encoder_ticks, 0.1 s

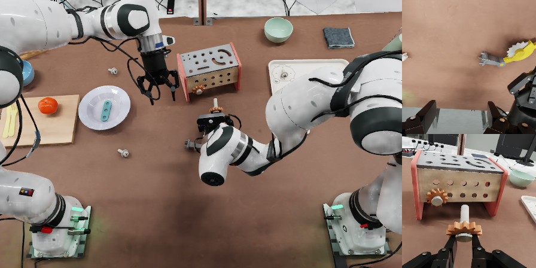R joints 53 25 20 -125 -91 113 134, 356 -46 110, 89 -8 -46, 2 -98 21, 24. L joints -9 21 -28 -104 -19 96 -40, 353 146 218, -61 -14 -78, 17 -98 4, 72. Camera -188 -2 1049, 44 2 -90, -1 -100 -2
2655,2338,2272,621,1012,3334,3569,24,1946,2285,1732,860,1831,3142,1590,72

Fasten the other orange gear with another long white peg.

2608,2319,2263,611,1055,3385,3508,0,1947,2278,1731,853,1831,3144,1591,72
